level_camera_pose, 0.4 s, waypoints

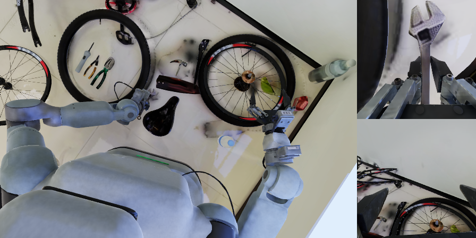R 301 682 133, 1 28 96, 100 0 -1, 101. L -173 1162 158, 13 95 27, 89 0 -46, 15. Camera 1204, 1 100 5, 100 -1 0
R575670283501528596600500499101 L457791289513595527589500454015

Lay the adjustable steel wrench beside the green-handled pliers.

L445763301514595527588500453000
